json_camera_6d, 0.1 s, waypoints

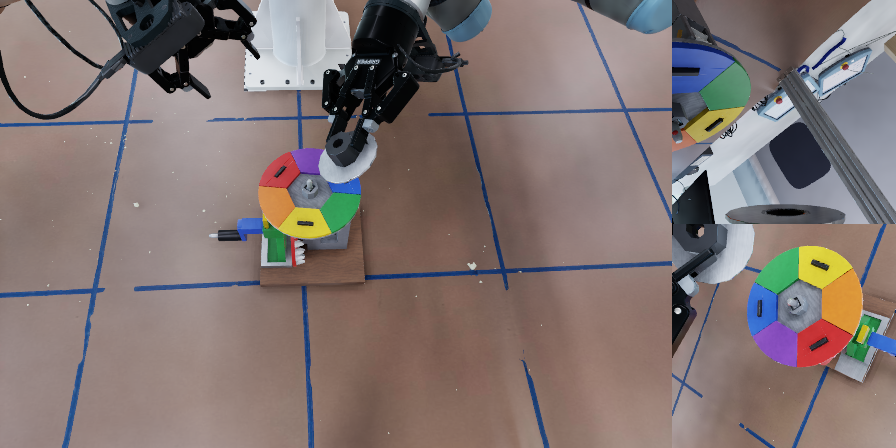R -144 -207 598, 41 30 86, -82 54 20, 86. L 13 -107 543, -35 93 -7, 75 24 -61, 35. Camera 804, 4 -43 -90
{"right": {"position": [-0.144, -0.207, 0.598], "rotation": [0.404, 0.786, -0.468, -0.816, 0.541, 0.204], "gripper": 0.086}, "left": {"position": [0.013, -0.107, 0.543], "rotation": [0.556, 0.264, 0.788, 0.753, 0.240, -0.612], "gripper": 0.035}}

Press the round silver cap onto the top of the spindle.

{"right": {"position": [-0.145, -0.208, 0.598], "rotation": [0.405, 0.785, -0.468, -0.818, 0.540, 0.199], "gripper": 0.087}, "left": {"position": [-0.026, -0.091, 0.601], "rotation": [0.190, 0.240, 0.952, 0.878, 0.393, -0.275], "gripper": 0.000}}
